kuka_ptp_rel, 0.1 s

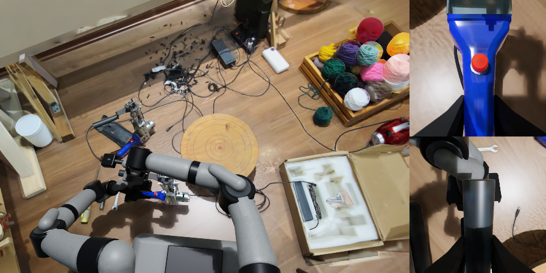R joints -71 -13 -70 -76 51 69 -20, 372 228 326, 1 28 -96, 100 -10 -1, 21. L joints -31 58 -63 -76 14 -22 -48, 361 212 96, -4 -65 -76, -100 4 2, 25. Camera 61 -25 1324, 43 1 -90, 6 -100 1

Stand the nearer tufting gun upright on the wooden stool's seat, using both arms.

R: PTP_REL {A1 -2.41, A2 0.54, A3 1.83, A4 -0.74, A5 0.64, A6 1.43, A7 -1.50}
R: GRIP(0.0)
L: PTP_REL {A1 -2.51, A2 2.70, A3 -1.52, A4 -3.76, A5 1.66, A6 1.57, A7 -0.28}
L: GRIP(0.0)
